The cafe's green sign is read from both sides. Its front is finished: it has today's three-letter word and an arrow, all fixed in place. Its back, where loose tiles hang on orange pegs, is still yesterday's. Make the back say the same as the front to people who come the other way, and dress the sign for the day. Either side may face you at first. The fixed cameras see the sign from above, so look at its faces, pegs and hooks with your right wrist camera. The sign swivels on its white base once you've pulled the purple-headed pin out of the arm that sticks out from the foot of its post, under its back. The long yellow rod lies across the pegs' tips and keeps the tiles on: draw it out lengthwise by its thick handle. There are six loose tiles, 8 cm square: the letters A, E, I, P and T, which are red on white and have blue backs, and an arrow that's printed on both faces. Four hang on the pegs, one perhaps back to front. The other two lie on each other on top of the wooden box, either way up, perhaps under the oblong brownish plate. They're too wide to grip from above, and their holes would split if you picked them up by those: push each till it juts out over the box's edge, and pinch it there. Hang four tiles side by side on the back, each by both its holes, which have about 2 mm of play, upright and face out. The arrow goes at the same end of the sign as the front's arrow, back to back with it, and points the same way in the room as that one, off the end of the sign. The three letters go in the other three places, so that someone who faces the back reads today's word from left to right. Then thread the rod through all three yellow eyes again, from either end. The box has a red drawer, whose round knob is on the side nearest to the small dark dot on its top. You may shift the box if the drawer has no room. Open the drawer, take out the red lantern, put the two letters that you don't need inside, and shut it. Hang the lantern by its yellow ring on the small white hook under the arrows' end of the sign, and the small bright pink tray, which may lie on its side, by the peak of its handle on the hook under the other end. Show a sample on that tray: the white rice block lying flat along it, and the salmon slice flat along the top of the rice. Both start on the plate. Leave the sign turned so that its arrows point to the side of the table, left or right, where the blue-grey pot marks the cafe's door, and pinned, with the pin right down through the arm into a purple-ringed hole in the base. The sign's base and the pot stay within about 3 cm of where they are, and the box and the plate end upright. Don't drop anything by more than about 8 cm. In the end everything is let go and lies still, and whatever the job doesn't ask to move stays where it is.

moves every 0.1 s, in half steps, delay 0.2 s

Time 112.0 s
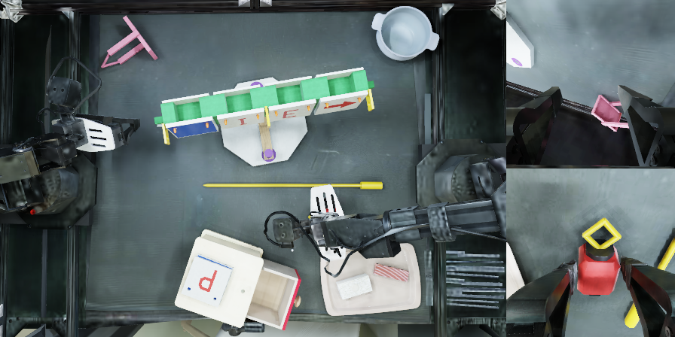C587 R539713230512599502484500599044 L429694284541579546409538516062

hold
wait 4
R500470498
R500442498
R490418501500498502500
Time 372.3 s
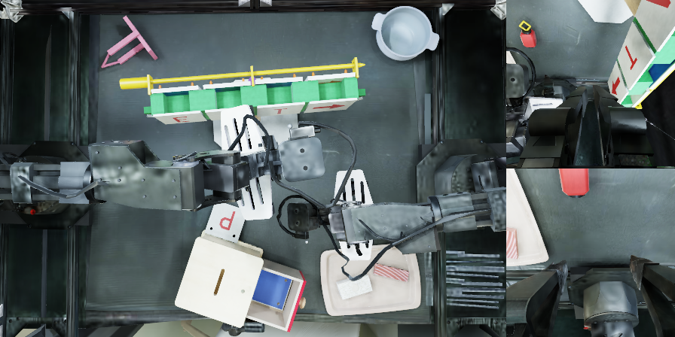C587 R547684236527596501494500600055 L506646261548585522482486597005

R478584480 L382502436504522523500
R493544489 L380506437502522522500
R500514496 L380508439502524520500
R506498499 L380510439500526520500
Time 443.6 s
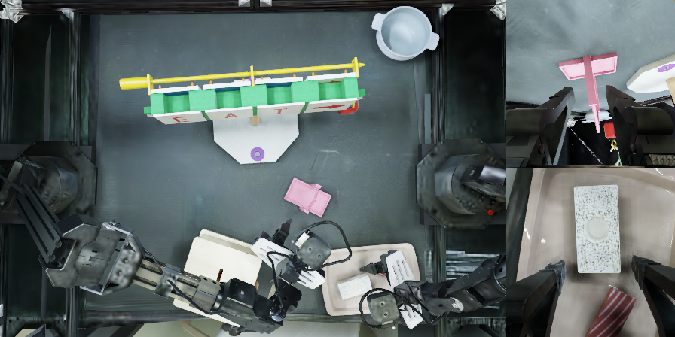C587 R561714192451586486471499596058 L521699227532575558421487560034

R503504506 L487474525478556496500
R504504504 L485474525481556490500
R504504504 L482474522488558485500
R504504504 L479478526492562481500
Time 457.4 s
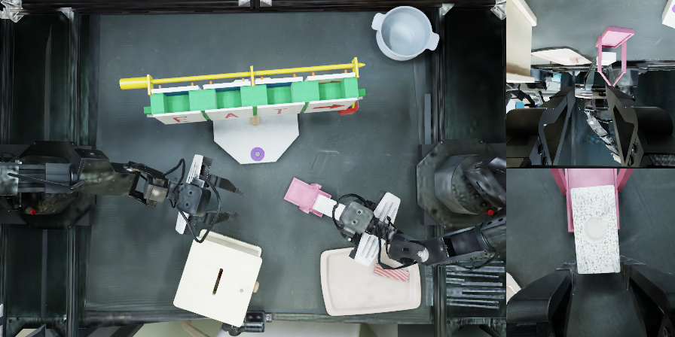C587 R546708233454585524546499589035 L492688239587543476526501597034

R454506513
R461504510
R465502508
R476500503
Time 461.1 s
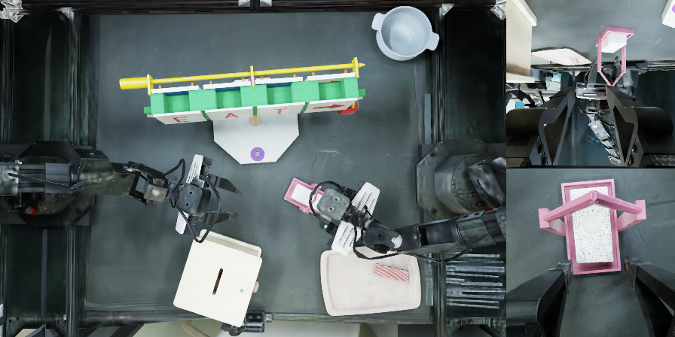C587 R537707238455585525548500587045 L492688239587543476526501597034

R587484417505492492500
R591494413505490492500
R594496409505486494500
R594492409504484498500
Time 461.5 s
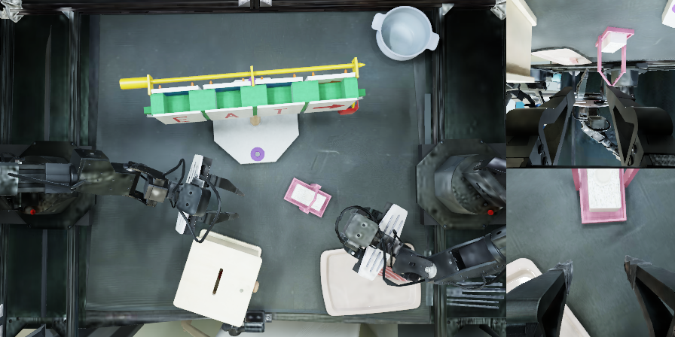C587 R549701226456586525546497589045 L492688239587543476526501597034

R596488409502482500500
R600488412500478502500
R601486414497476506500
R605484414495474508500
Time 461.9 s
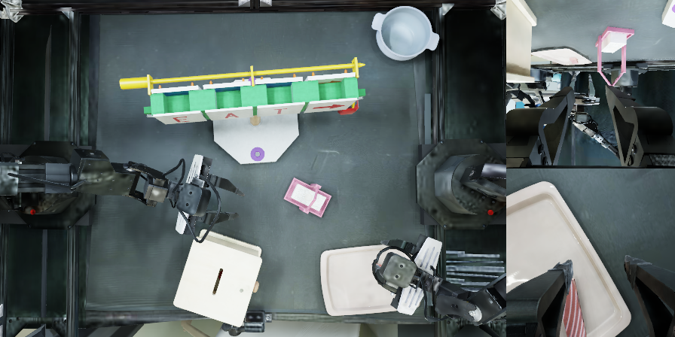C587 R566699210455586522537496593045 L492688239587543476526501597034

R572516443497480506500
R537550470498488502500
R511544493
R504524504
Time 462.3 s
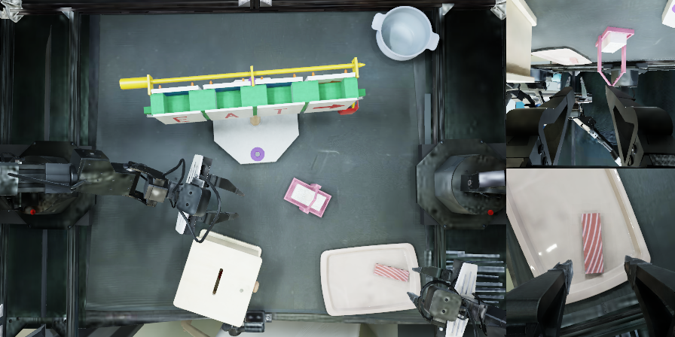C587 R581700196450585513525500597045 L492688239587543476526501597034

R501510508
R501508512
R501506512
R501506510
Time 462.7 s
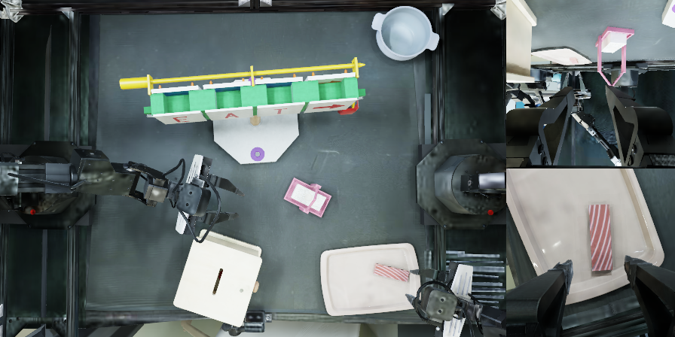C587 R581703195450586511524501597045 L492688239587543476526501597034

R501506510
R501506510
R501506510
R501506510
R501506510
R501506510
R501506510
R501504508
R502502504
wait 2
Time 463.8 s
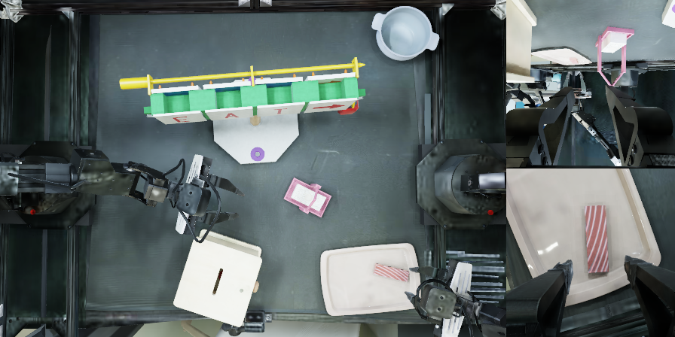C587 R581704196450585512524500597045 L492688239587543476526501597034

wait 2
R502518502
R502532502
R502530500
R502526500
R500524500
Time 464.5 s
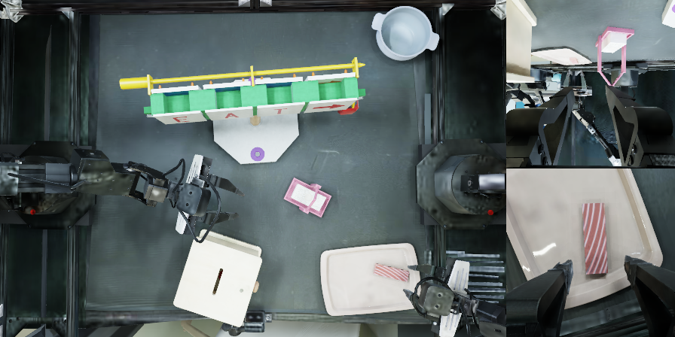C587 R582707197449585513524500597045 L492688239587543476526501597034

R500520500
R500514500
R500514500
R500514500
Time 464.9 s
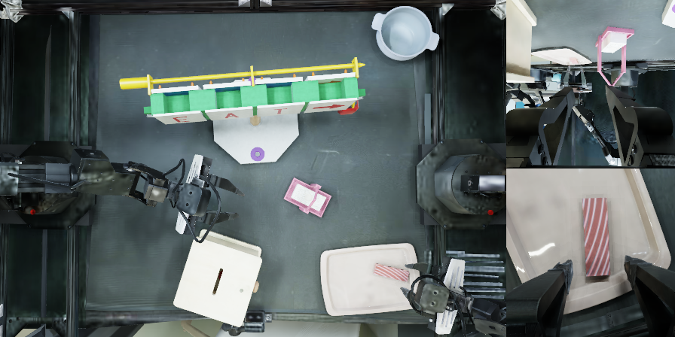C587 R582711196449585512524500597045 L492688239587543476526501597034

R500516500
R500516500
R500510500
R500506500
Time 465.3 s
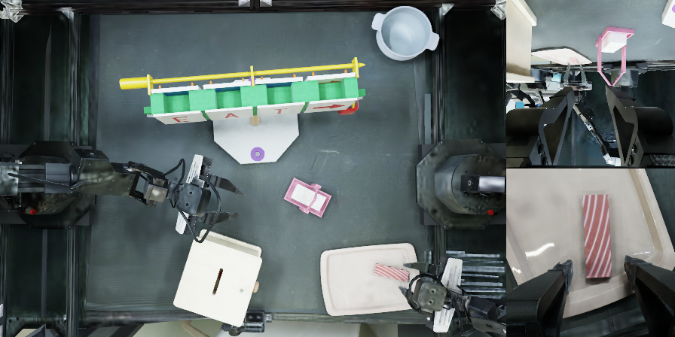C587 R582713196449585512524500597045 L492688239587543476526501597034

hold
hold
hold
hold
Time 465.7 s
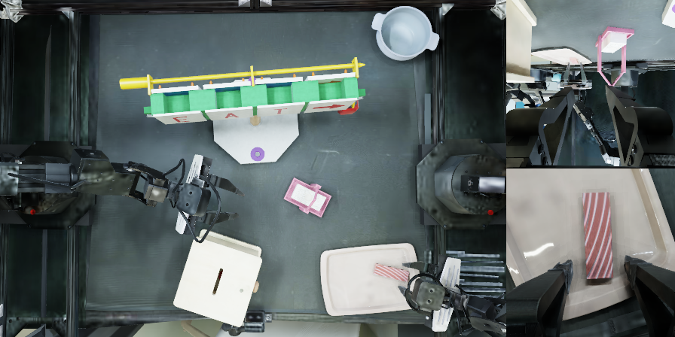C587 R582714196449585512524500597045 L492688239587543476526501597034

R500500502502500500460
R500500500500500500460
R500500502500500500469
R500498500500500500478
R500498500500500500478
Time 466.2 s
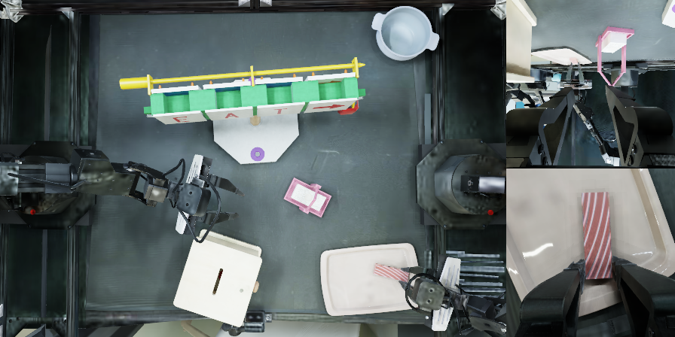C587 R582714196449585513524500597022 L492688239587543476526501597034

R500498500500502500478
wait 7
R500478498
R498454498
R481444508498504500490
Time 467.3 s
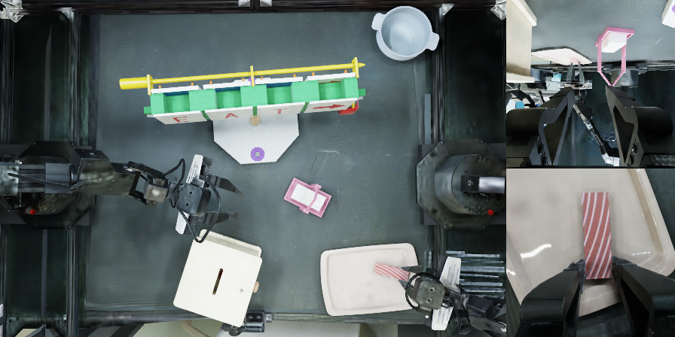C587 R582714197449585514524499597022 L492688239587543476526501597034

R464446518496510502490
R431460545496520502490
R409472567496524500490
R401480584498524500490
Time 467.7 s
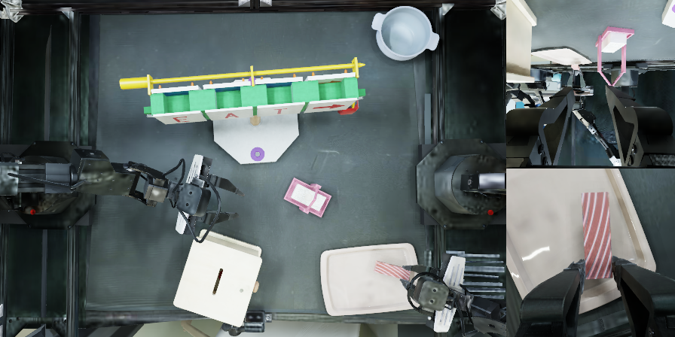C587 R578706200450585515527499596022 L492688239587543476526501597034

R404484589500520500490
R417484588500514502490
R420482590500512502490
R426482589500508502490
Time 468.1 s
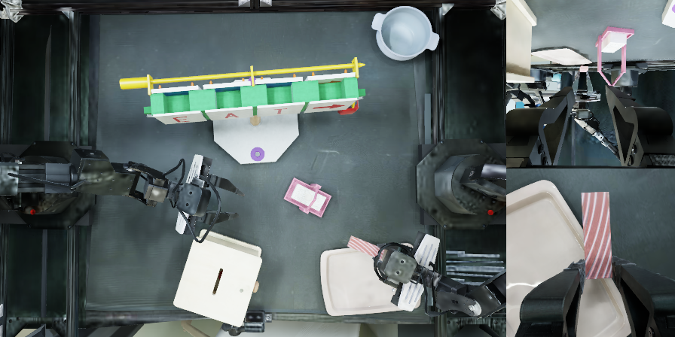C587 R562702214453585521540499592022 L492688239587543476526501597034

R430482589498508502490
R447506565
R461528542
R480526516
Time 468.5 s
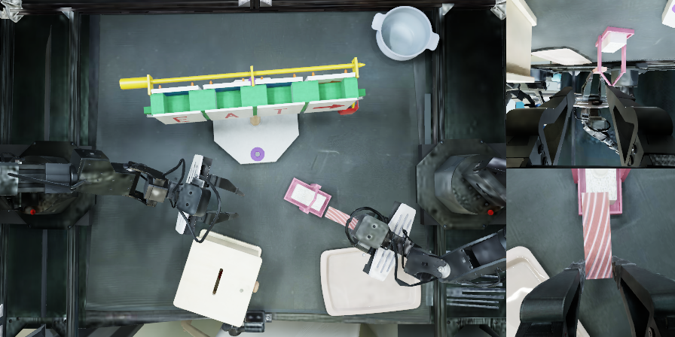C587 R550700229454585524545499589022 L492688239587543476526501597034

R493516507
R498506502
R500504502
hold
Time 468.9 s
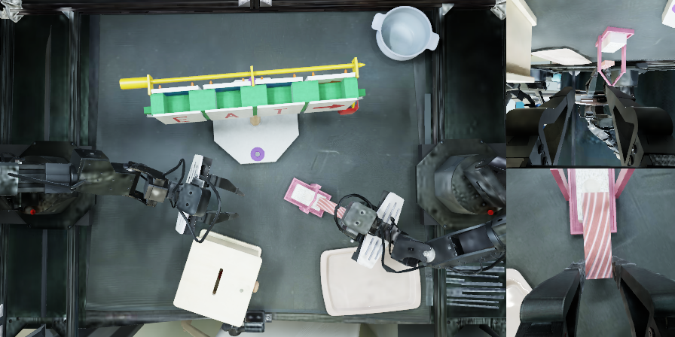C587 R546703233453585523545500589022 L492688239587543476526501597034

hold
R485506505
R473512509502500500490
R460510516
R452504515
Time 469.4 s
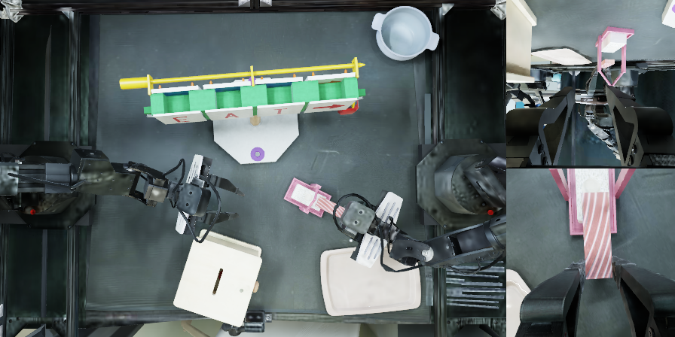C587 R546704234454585524545499589022 L492688239587543476526501597034

R452500513
R457500512
R463498506
R467500505
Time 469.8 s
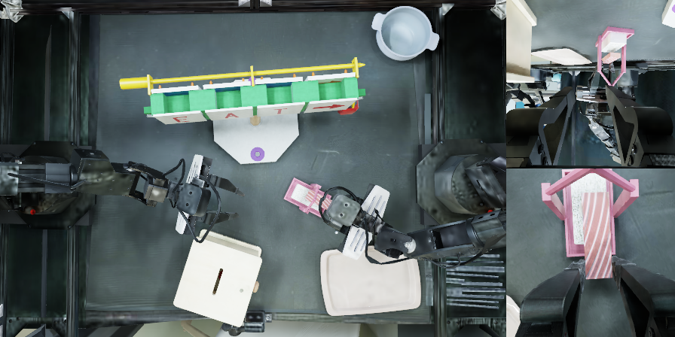C587 R540706237454585525545498589022 L492688239587543476526501597034

R472500503
R474502503
R480500502
R480500498
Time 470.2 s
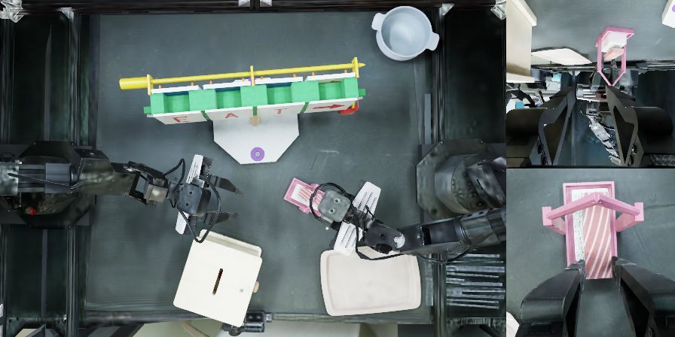C587 R536707239454585525545498589022 L492688239587543476526501597034

R482504498
R482504498
R486500499
R488496499
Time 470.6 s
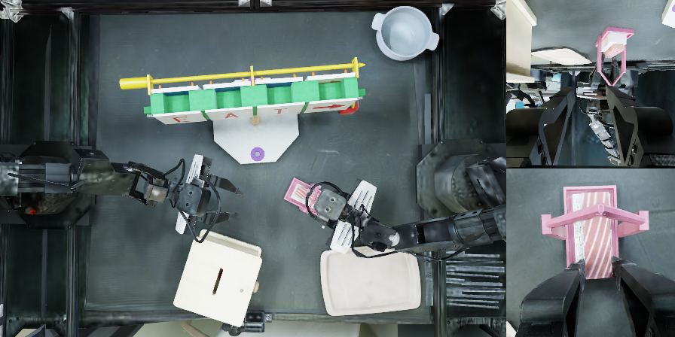C587 R535709239454585525545498590022 L492688239587543476526501597034

R492496497
R492496497
R492496497
R492496497
R492496497
R492496499
R494496499
R496498500
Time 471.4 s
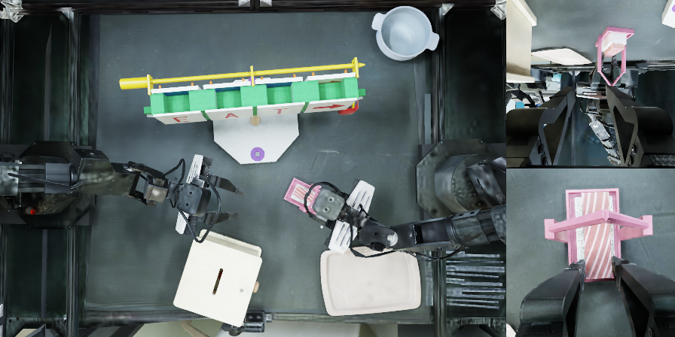C587 R534709239454585525544498590022 L492688239587543476526501597034

R496498500
R496498498
R496498498
R496498498
R498498500
R498496500
R498496500
R498496500
R498496500
R498496500
R498496500
R496496500
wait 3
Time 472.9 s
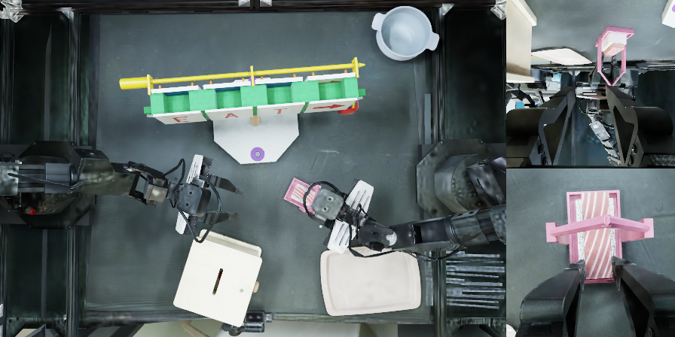C587 R534709239453585524545499589022 L492688239587543476526501597034

hold
R500498500500500500516
R500498500500500500516
R500498500500500500513
hold
R509482495
R517464492
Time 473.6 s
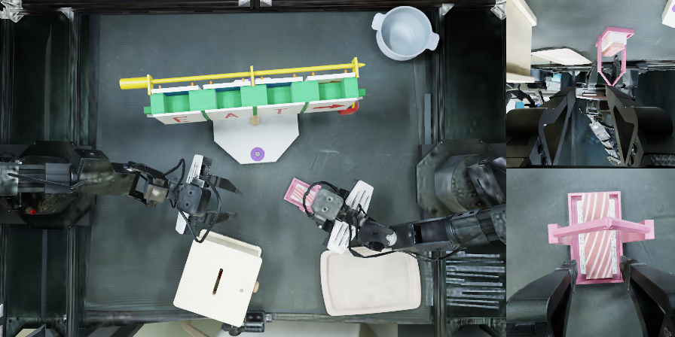C587 R533708239453585524545499589037 L492688239587543476526501597034

R532448483
R543440474
R548426487499504492500 L526506503500508500500
R550416505498508484500 L554510508500514498500
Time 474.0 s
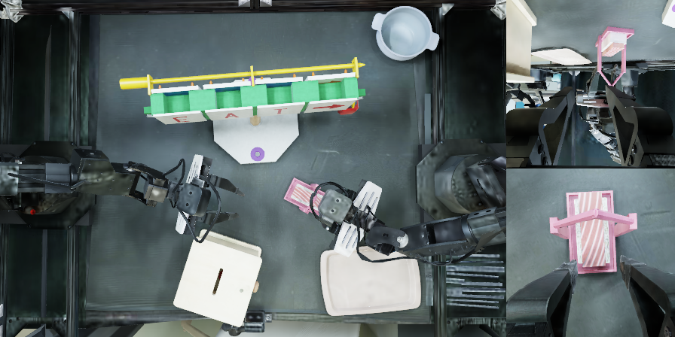C587 R537702238453585525545499589037 L492688239587543476526501597034

R552406521495508475500 L573514514500516498500
R553402530493504469500 L577518512502518500500
R555400532489496469500 L578518508502520500500
R555398528487488471500 L576518508502518500500
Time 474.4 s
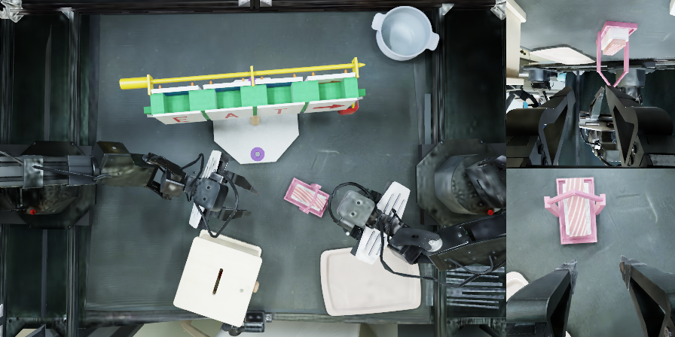C587 R544688238461588525546495589037 L499689240586543471532502595034

R558398522486480476500 L568524503502514500500
R559398516486472480500 L561532496502510500500
R561400512487466487500 L552542487
R561400512487464491500 L546544483
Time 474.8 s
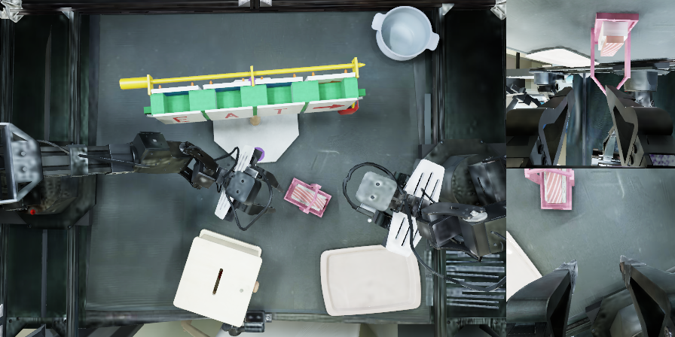C587 R556667245477596516535493594037 L513693241582543462542501591034

R561398512490460497500 L530526485
R559398512492456503500 L516510486
R538436504496472502500 L509498491
R514474499496490500500 L507496495
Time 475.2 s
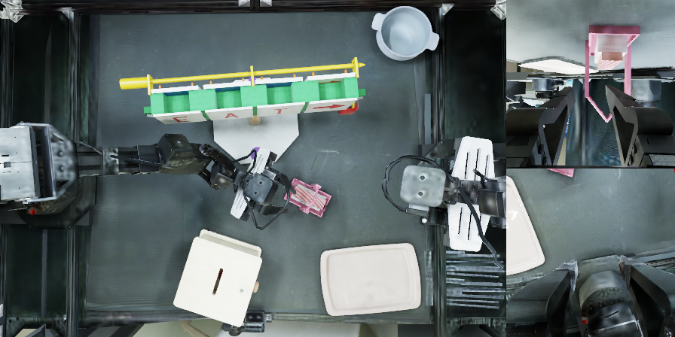C587 R567649248478597504509498600037 L519700240581544461543501590034

R499496494 L505498494
R494500495 L505496494
R494502495 L505496494
R492502495 L505496494
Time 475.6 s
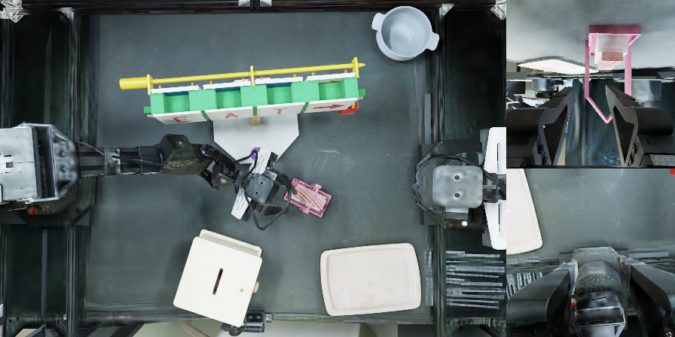C587 R571643248477597501501500600037 L519700240581544461543501590034

R492502497 L505496492
R492502497 L505496494
R492502497 L503500494
R494504495 L502498496
R494504495
R494504495
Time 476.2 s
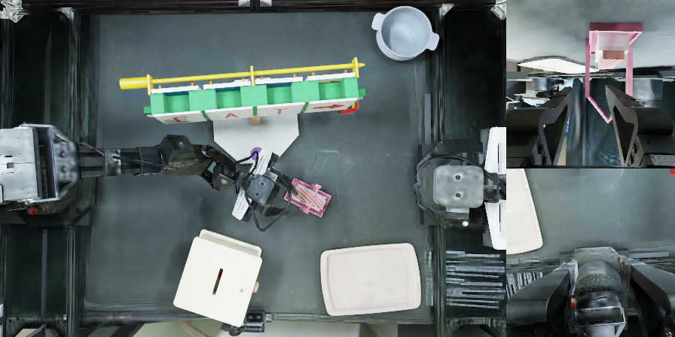C587 R571643248477597501501500600037 L520700239581543461543501590034

R494504497
R494504497
R494502497
R494502497
R494502497
R494502497
R494502497
R496502498
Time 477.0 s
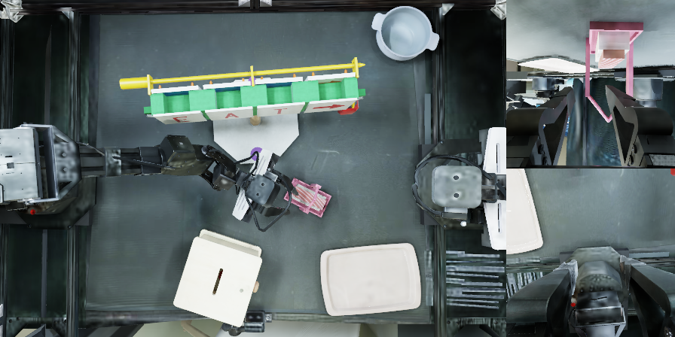C587 R571643248477597500501500600037 L520700239581543461543501590034

hold
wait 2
L513510493
L523518488
L521516488
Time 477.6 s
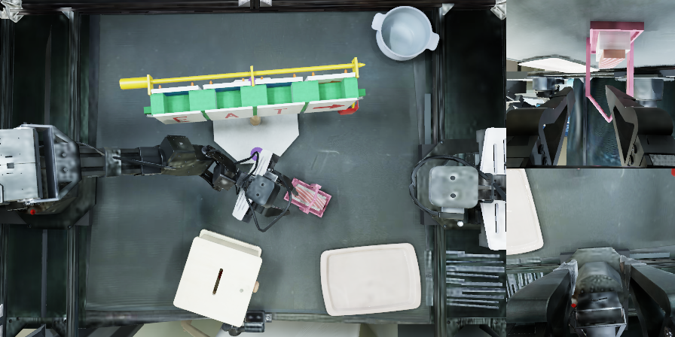C587 R571643248477597500501500600037 L520700239581543461543501590034

L519512490
L519512494
L519510492
L513506495
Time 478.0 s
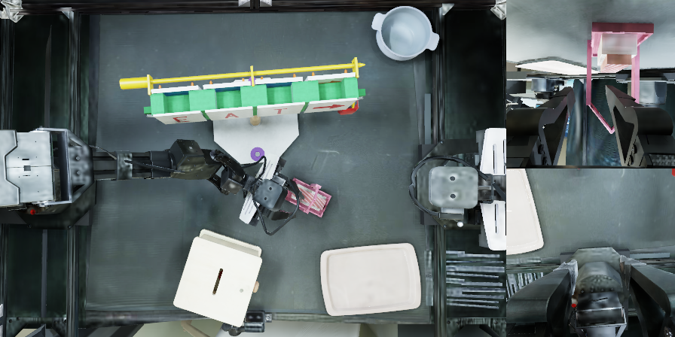C587 R570643248477597500501500600037 L524702237581543460543502590034

L510506497
L510506497
L513506495
L513506493
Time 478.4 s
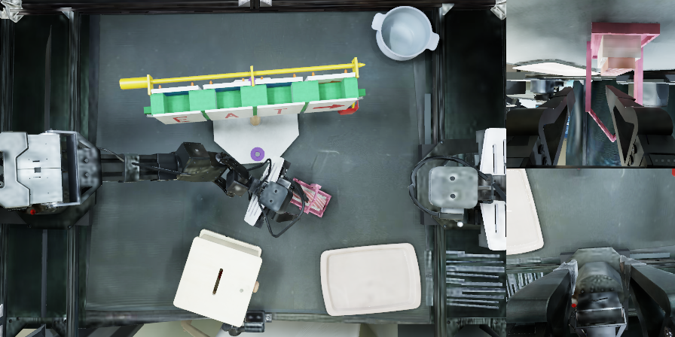C587 R570643248477597500501500600037 L526704236581543460543501590034

L511506495
L508504499
L504500500
hold
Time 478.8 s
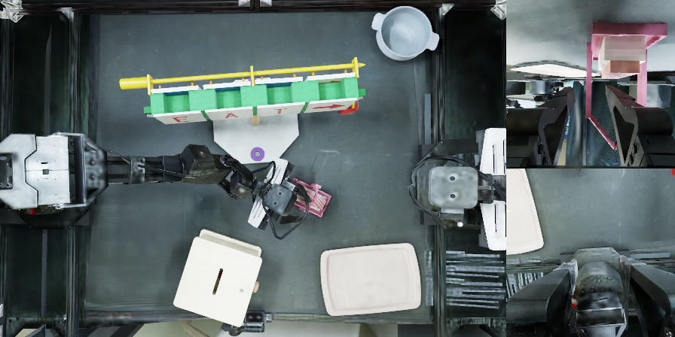C587 R570643248477597500501500600037 L528705235581543460544501590034

hold
hold
L502500502500500498466
L502500502500500498466
L500498500500500500480
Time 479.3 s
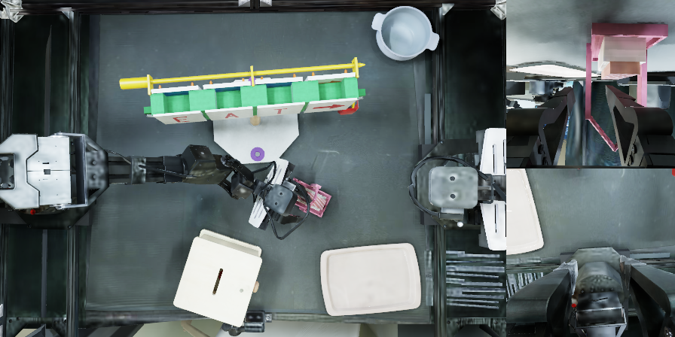C587 R570643248477597500501500600037 L528705235581543460543501590028

L500500502500500500495
L500500502500500500495
L500500502500500500495
hold
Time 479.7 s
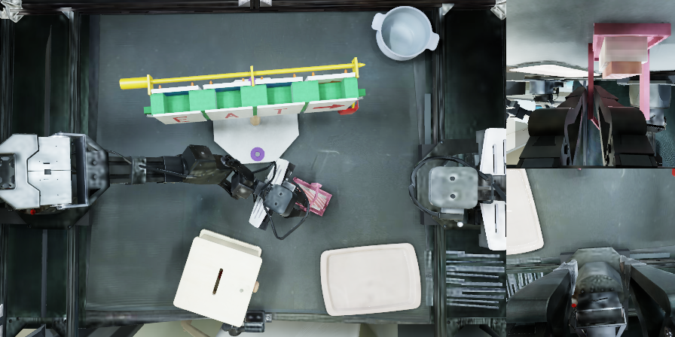C587 R570643248477597500501500600037 L528705235581543460544501590006

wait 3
L498482502
L498464502
L482450500
L466434498
L440432496
L420438494
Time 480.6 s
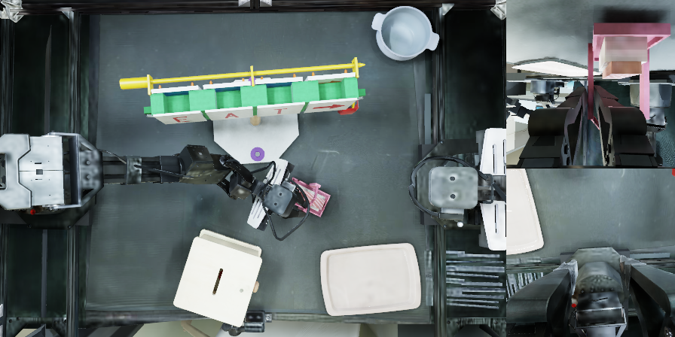C587 R570643248477597500501500600037 L527703234580544460544502590006

L406450494500502498495
L398458493500504498495
L392470495498506498495
L389478503
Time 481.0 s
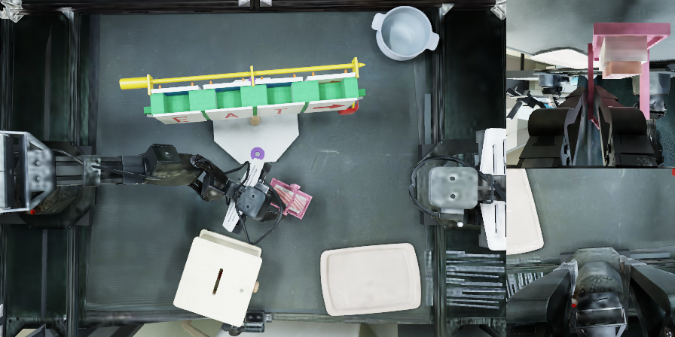C587 R570643248477597500501500600037 L513693234580544460544501590006

L388488511500502498495
L390496517
L389500521
L391506523
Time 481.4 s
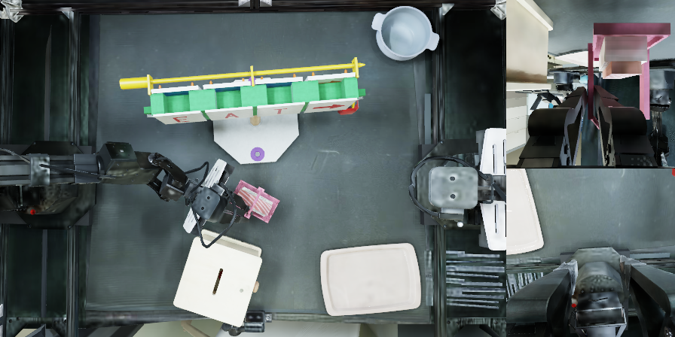C587 R570643248477597500501500600037 L494690233579543457547501588006

L392508529
L394510533
L404510534500496500495
L412512535
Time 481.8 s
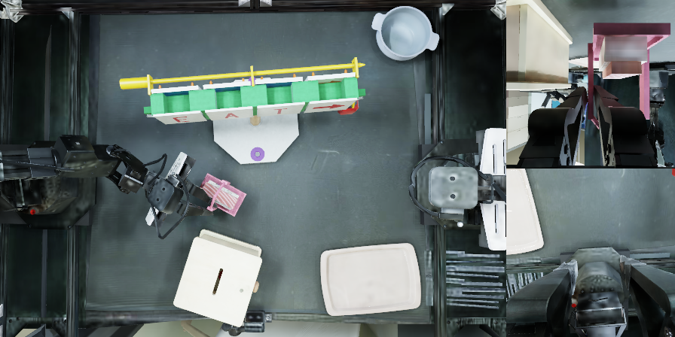C587 R570643248477597500501500600037 L478690236579543457547501588006

L418510536500494502495
L422510538500492502495
L425508543498490502495
L429508543498488504495
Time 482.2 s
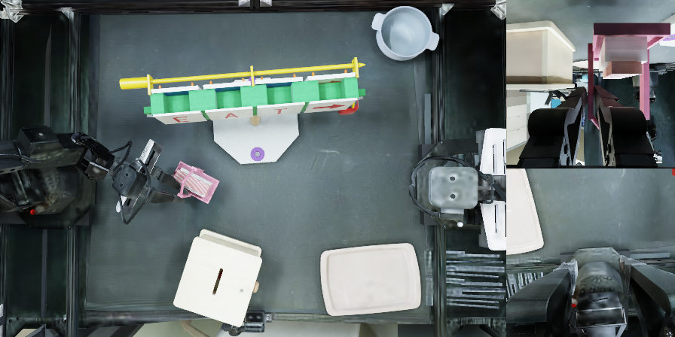C587 R570643248477597500501500600037 L462690244581542460545500589006

L433504547496486504495
L435502548496486504495
L442500552496482504495
L448498555496480502495
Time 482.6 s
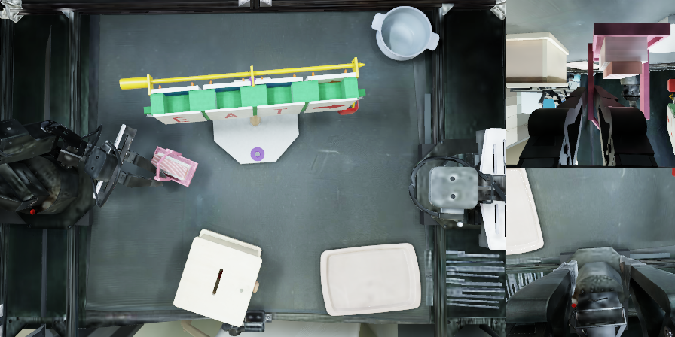C587 R570643248477597500501500600037 L451689253584542466538499592006

L459498550496482502495
L469498547494482503495
L481494544494482503495
L491490547496480502495
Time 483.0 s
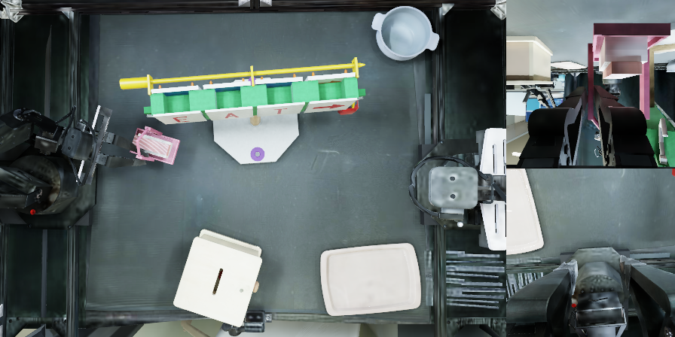C587 R570643248477597500501500600037 L443688264588542476527499596006

L497488550498480500495
L501488552498478500495
L500492538498484500495
L500498520496490500495
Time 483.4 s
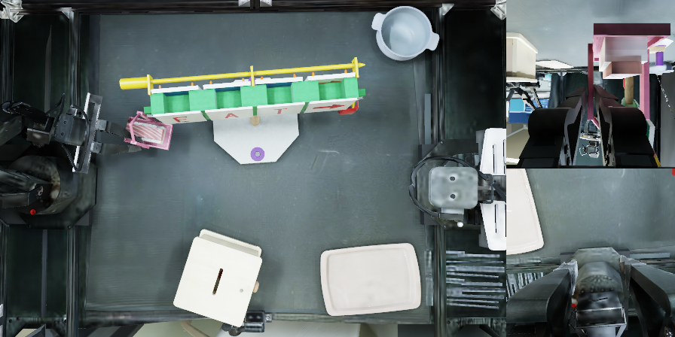C587 R570643248477597500501500600037 L441686271589542484517500598006

L501500510496494500495
L501502508
L501502508
L501502506
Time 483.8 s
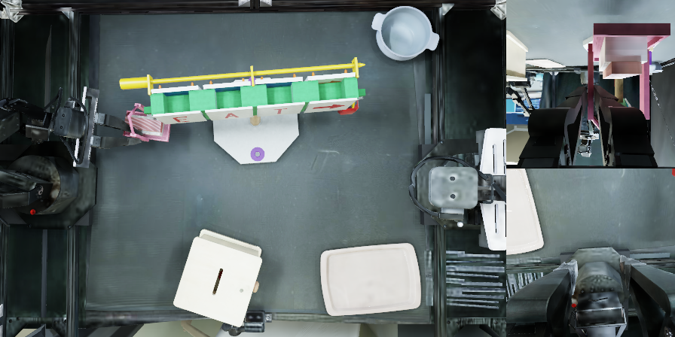C587 R570643248477597500501500600037 L441685274590542488513500599006

L501500506
L499502506
L499502506
L499502506
L499502506
L499502506
L499502506
L501502506
L502502504
L500502504
L500502504
L500502504
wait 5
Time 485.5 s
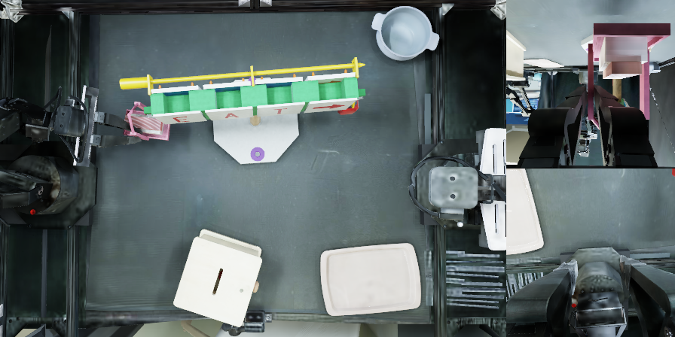C587 R570643248477597500501500600037 L441685275590542489512501599006

hold
hold
hold
hold
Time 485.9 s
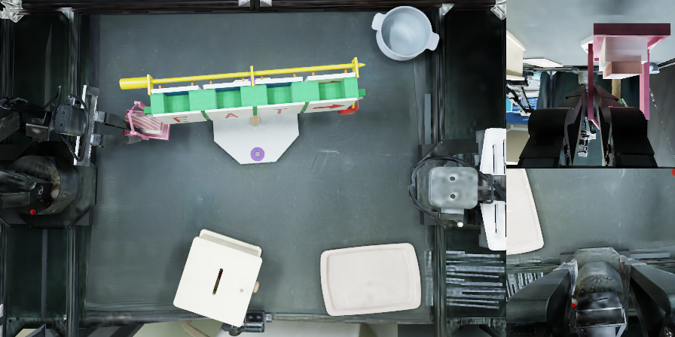C587 R570643248477597500501500600037 L441685275590542489512501599006

L510502503500496500495
L520504504502490500495
L526504503502488500495
L528506497500490500495
L529508495500490502495
L529508493500492502495
